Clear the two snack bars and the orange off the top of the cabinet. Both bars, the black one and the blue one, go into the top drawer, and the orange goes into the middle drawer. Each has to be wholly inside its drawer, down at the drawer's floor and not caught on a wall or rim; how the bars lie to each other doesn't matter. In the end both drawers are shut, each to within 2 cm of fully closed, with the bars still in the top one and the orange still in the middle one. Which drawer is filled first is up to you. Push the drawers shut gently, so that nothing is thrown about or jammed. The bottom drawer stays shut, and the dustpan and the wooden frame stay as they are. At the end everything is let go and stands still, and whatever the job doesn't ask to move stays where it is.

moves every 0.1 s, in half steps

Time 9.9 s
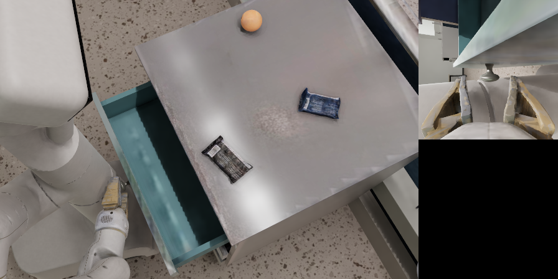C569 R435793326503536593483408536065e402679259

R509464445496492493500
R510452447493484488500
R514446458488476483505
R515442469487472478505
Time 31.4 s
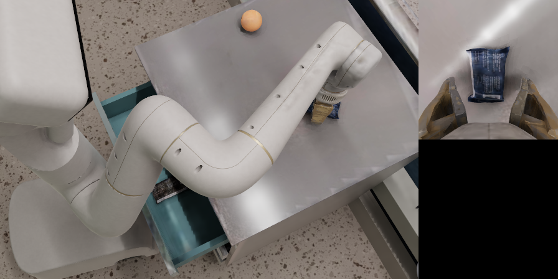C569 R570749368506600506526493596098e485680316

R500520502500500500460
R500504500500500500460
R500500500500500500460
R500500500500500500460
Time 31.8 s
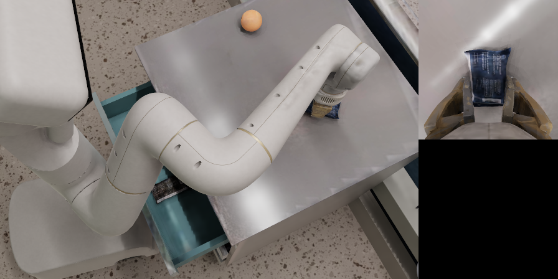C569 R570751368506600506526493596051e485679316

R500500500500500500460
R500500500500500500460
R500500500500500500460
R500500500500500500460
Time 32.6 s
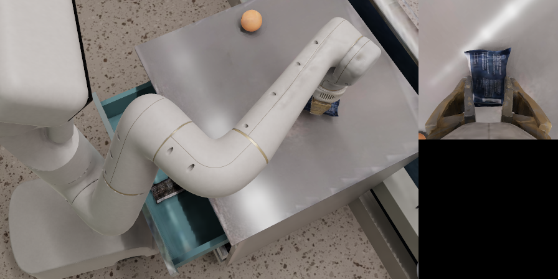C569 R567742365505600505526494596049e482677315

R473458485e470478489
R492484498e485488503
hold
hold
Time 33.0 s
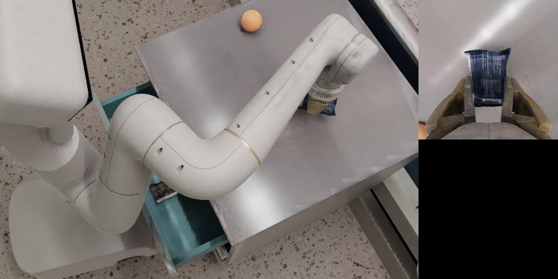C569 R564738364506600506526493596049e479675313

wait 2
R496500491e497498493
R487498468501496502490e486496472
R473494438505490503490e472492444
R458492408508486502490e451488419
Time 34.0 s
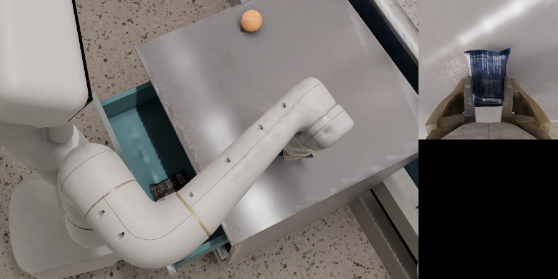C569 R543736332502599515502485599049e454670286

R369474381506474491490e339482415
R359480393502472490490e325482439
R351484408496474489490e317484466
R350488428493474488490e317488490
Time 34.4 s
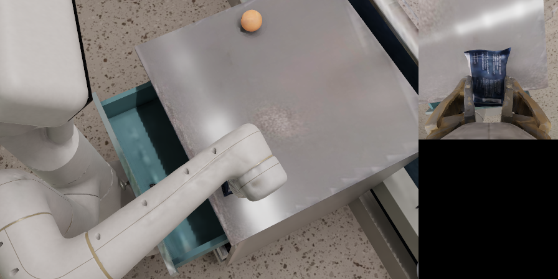C569 R514733312505599516479485597049e421666275

R355494444491476488490e322492514
R364506456488480491490e337494538
R378512468487482495490e361496552
R396514478486484497490e386498558
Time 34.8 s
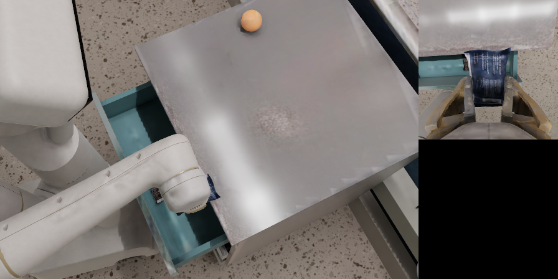C569 R487735304508599509462494592048e391665281

R417514485486488499490e411498555
R440512492490492500490e438500547
R466508496494496501490e465500529
R486502497e487500511
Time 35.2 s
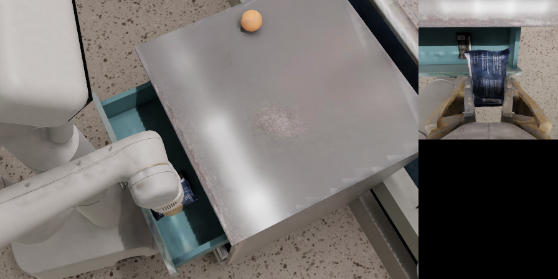C569 R477737303507600503457500590048e379665289

hold
hold
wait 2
R500528500
R500556500
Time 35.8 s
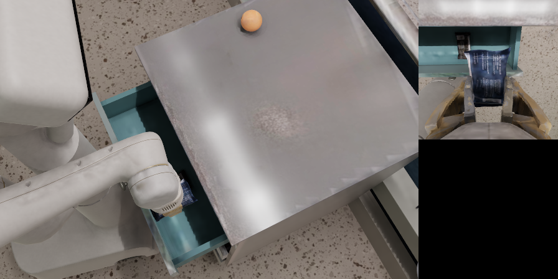C569 R477741303508600503457501590048e379665289

R500570500
R500572500
R500572500
R500546500
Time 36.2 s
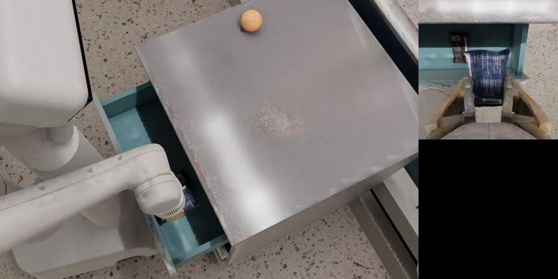C569 R477755303508600503457501590048e381665289

R501546502
R505562503
R503574503
R503550503
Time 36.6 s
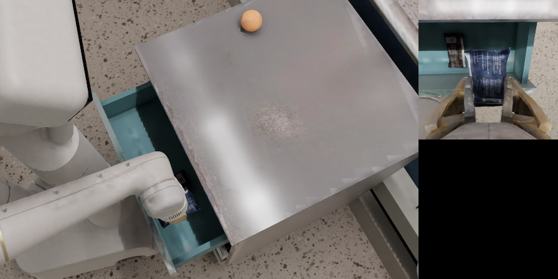C569 R478766303508600503457501590048e386665287

R505550505
R511564507
R509574506
R505550505
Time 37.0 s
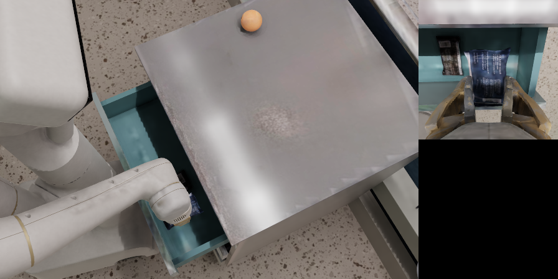C569 R480778304508600503457501590048e394665283

R503550505
R507564506
R504576507
R503552505
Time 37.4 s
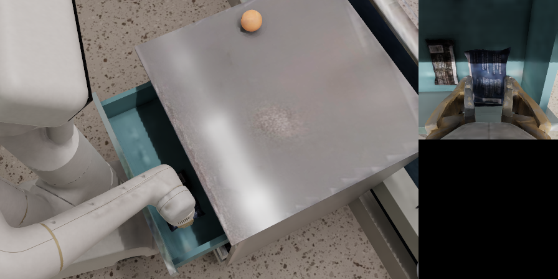C569 R481790304508600503457501590048e403666279

R499552504
R501560502
R497560503
R499542504
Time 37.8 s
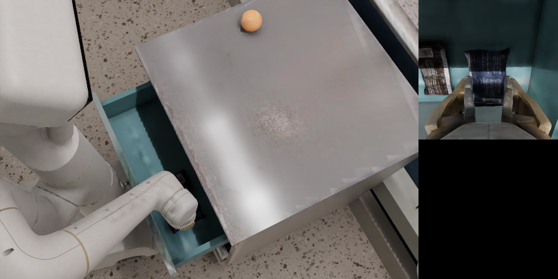C569 R481800304508600503457501590048e413668276

R499534504
R499532504
R499528504
R500522502
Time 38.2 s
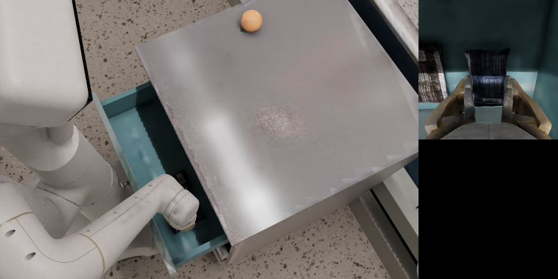C569 R482806305508600503457501590048e418669274

R500518502
R500516502
R500514502
R500514500
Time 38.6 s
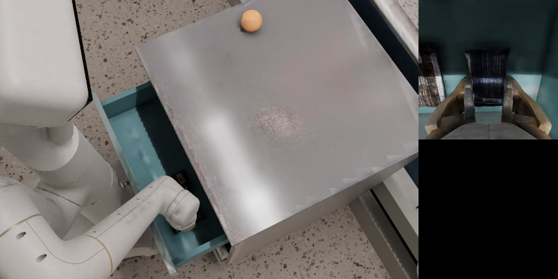C569 R482809305508600503457501590048e422670273

R500512500
R500512502
R500510502
R500506502502502500533
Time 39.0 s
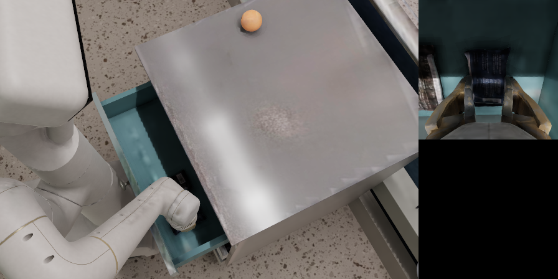C569 R482811305508600503457501590051e423670273

R500504500502502500533
R498502500500502500526
R498502500500500500507
hold
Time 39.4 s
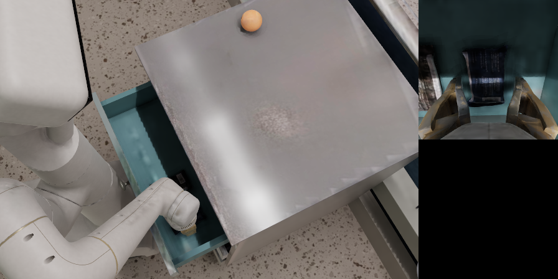C569 R482811305508600503458500591079e423670273

hold
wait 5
R496474499
R493448496
R495414495
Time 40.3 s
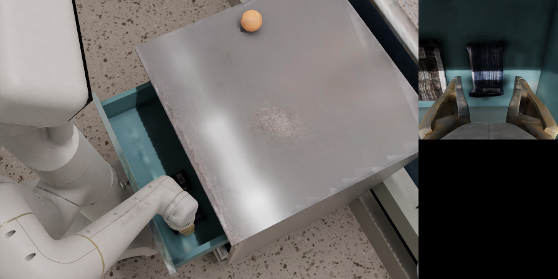C569 R480804304506600504457499590079e416669274

R491396494
R490400491508502500494
R488414489519502505494
R487430485527504508485
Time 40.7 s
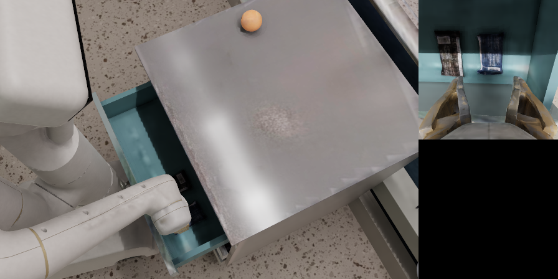C569 R477786303503599513457489589072e398666280

R487440487532504512488
R483448486536504513483
R481456483536504513488
R469464476535506510479
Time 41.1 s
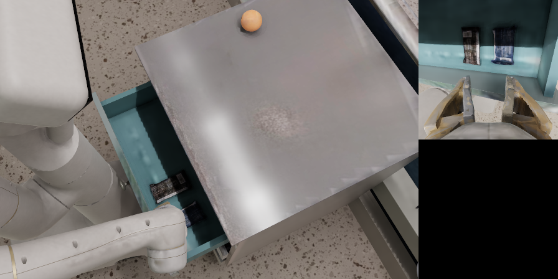C569 R472775300495592538460463584049e393667278

R457468472536508506484
R446482467530512503472
R443496464525512500479
R440502466523512499489
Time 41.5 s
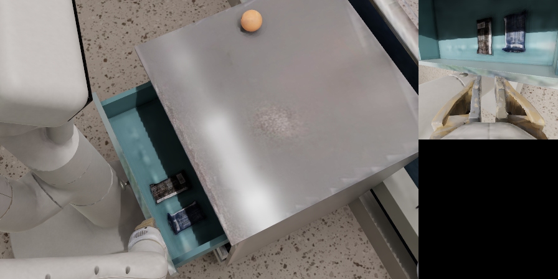C569 R461771294497582557465445576018e386668278

R444516468525514498482
R446530469530514497483
R462526479522510501495
R483538492520510501500
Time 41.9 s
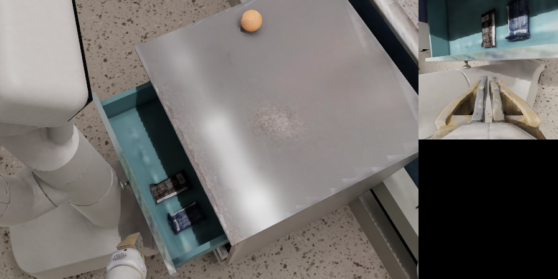C569 R452776289504571571470434568000e384670275

R496548499521508499500
R494550499518508500500
R498540501515506499500
R500532502512506501500
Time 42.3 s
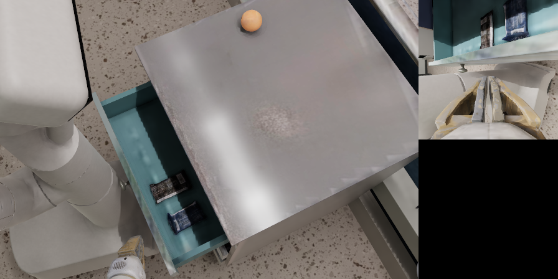C569 R452785289508562578472426562000e388675266

R501524502510504500500
R501520502508502500500
R502516500506502499500
R502514500
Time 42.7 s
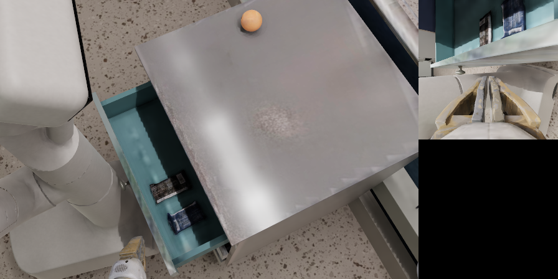C569 R452789289510558581473423558000e390678261

R502512500504502499500
R501510502
R501510502504502501500
R501510502504502501500
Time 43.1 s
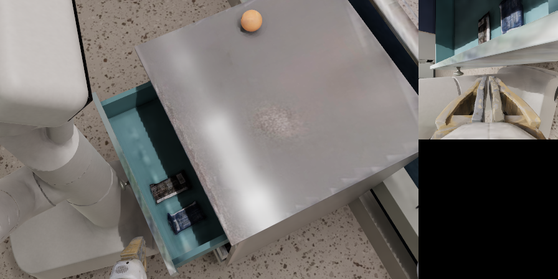C569 R453791289511556582474422557000e391680259

R502506500
hold
hold
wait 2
R509500504
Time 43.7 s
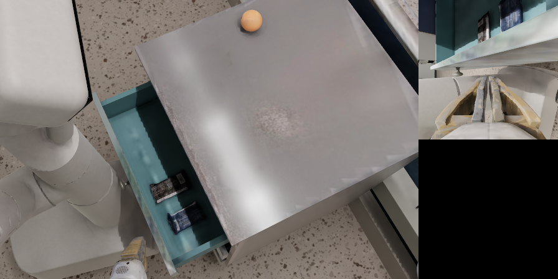C569 R453792289511556582474422557000e391680258

R519500508
R524500512
R524500514
R525500514
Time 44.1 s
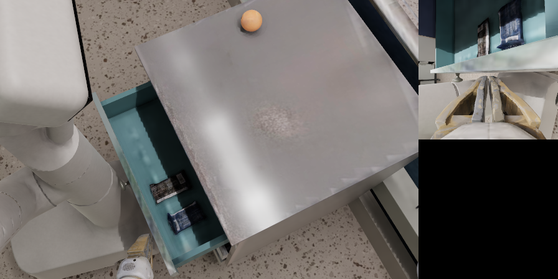C569 R457792291511556582474422557000e394681257

R527498515
R537498519
R552498524
R563498529
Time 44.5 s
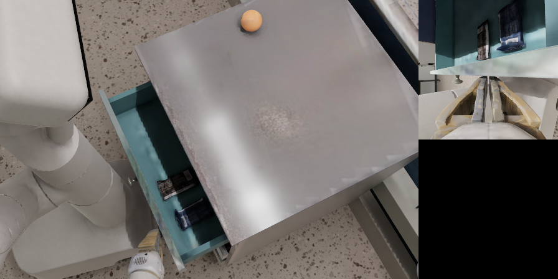C569 R465792295511556582475422557000e399682255

R568498532
R570498535
R572498535
R567498532
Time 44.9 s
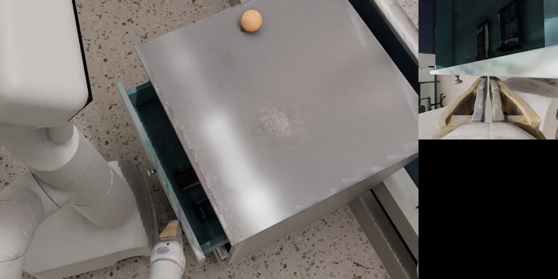C569 R478792301511556582475422557000e408683252

R559496528
R541496520
R533498518
R531500515
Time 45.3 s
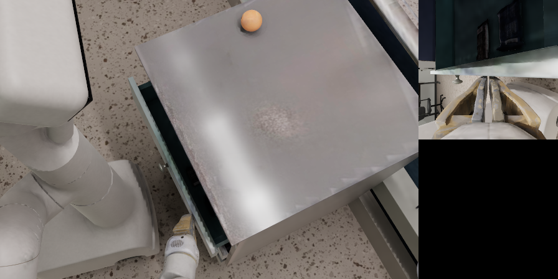C569 R486792305511556582475422557000e414685251

R531498515
R520498511
R515498508
R515498508
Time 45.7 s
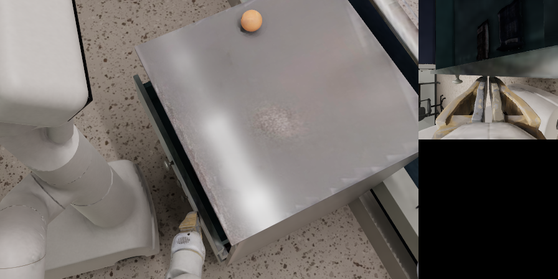C569 R489792307511556582474422557000e417685250

R519498508
R517498508
R511498507
R511498507
